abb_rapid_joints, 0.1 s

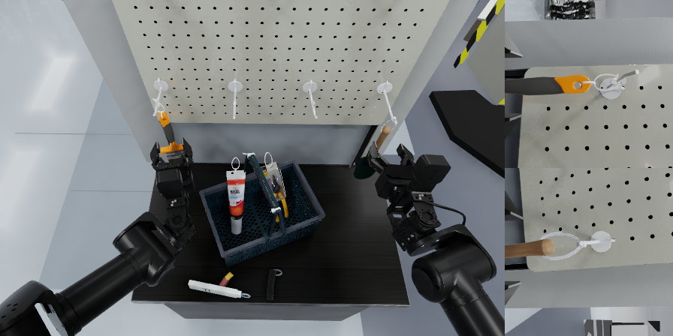R joints -1 -40 14 -103 -46 9 -22, 586 -329 325, 99 -3 -15, -3 -100 0, 58. L joints -35 28 -70 -69 42 -26 55, 631 189 287, 98 18 8, 18 -98 1, 57. Camera 155 -6 950, 52 -1 -86, -2 -100 0
T_ROB_R: MoveAbsJ [-1.4,-40.1,13.6,-103.4,-45.8,9.0,-21.6], vmax, fine, tool0;
T_ROB_R: g_MoveTo 58.4;
T_ROB_L: MoveAbsJ [-35.3,27.6,-69.8,-68.8,41.7,-25.8,54.8], vmax, fine, tool0;
T_ROB_L: g_MoveTo 57.0;

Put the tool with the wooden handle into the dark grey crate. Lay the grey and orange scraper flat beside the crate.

T_ROB_R: MoveAbsJ [-5.8,-38.4,15.2,-98.9,-45.1,9.5,-20.0], vmax, fine, tool0;
T_ROB_R: g_MoveTo 57.1;
T_ROB_L: MoveAbsJ [-37.2,25.0,-68.8,-63.8,42.9,-25.8,52.2], vmax, fine, tool0;
T_ROB_L: g_MoveTo 56.8;
